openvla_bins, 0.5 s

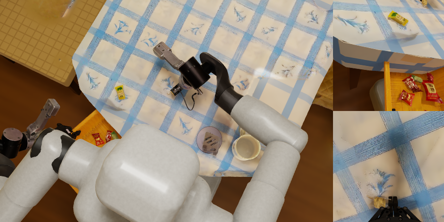R 46 -82 1428, -13 9 99, 76 -63 16, 1. L -317 75 1464, 65 -10 75, 62 64 -45, 4. Camera 1400, 0 -17 -98

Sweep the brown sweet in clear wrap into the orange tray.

85 164 121 128 128 128 7 128 128 128 128 128 128 0
